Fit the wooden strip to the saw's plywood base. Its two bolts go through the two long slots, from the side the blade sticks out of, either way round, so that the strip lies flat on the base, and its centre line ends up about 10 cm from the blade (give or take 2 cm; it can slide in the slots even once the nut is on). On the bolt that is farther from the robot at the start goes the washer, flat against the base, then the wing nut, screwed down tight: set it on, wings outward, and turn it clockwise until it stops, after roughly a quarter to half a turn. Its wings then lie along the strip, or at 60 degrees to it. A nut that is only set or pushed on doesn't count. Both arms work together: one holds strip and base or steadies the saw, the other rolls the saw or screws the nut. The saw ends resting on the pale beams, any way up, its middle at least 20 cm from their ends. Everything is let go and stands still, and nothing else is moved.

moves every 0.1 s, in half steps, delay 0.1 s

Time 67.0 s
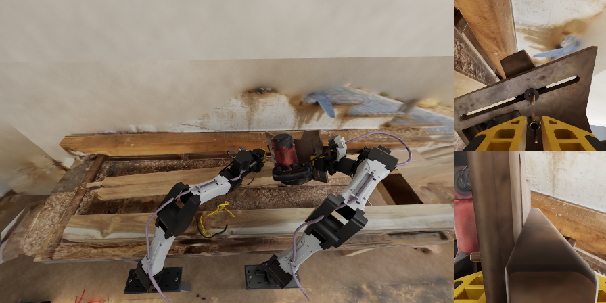C551 R590648357442537572579507560032 L548670381571517569494405530010

R478498507495496506490 L509496515493482491490
R478498507495496506490 L507498509494486492490
R478498507496496505490 L508500507494490495490
R479498509496496505490 L509500508495492496490
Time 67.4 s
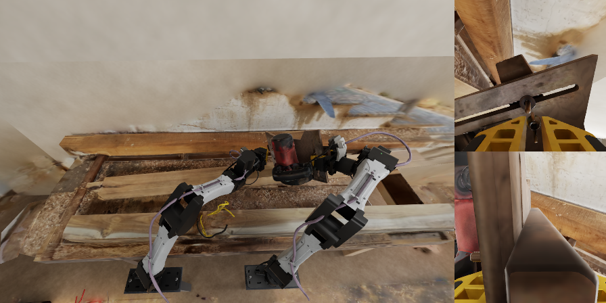C551 R590648357442537572579507561032 L550670383567517573489406532010

R478498507495496506490 L512500509498494497490
R476498508495496506490 L515502506498494497490
R478498507496496505490 L510504503497494500490
R478498507496496505490 L503502500497494500490
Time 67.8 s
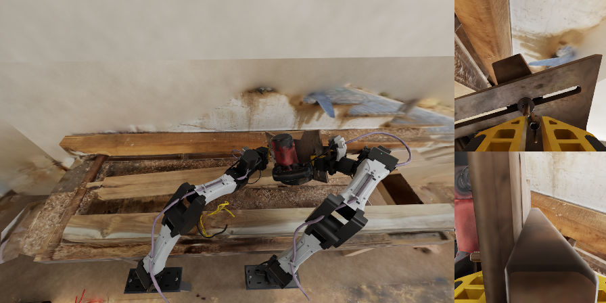C551 R590648357442537572579507561032 L552670384566516573488406532010

R476498508495496506490
R478498507496496508490 L497498502
R478498507495496506490 L497498502
R478498507495496506490 L497498502
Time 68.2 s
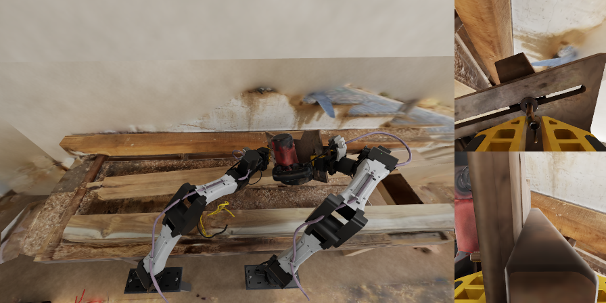C551 R590648357442537572579507561032 L553671384566517574488406532010

R478498507496496505490
R479498509496496505490
R478498507496496505490
R476498508495496506490
